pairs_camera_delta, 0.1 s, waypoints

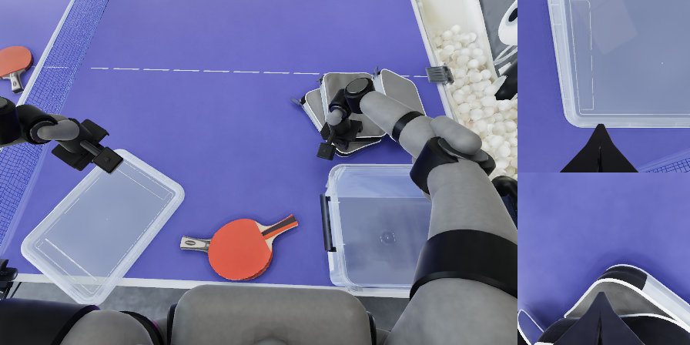R 269 -80 836, 42 53 73, -74 -26 62, 0. L -383 -29 664, 1 42 91, -54 77 -35, 0. Camera 775, 0 -42 -91

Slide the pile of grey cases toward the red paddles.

R: position x=+0 y=+4 z=+6 rotation rx=-0.1 ry=-0.3 rz=+0.1 | L: position x=+0 y=-1 z=+0 rotation rx=-0.1 ry=-0.3 rz=+0.1
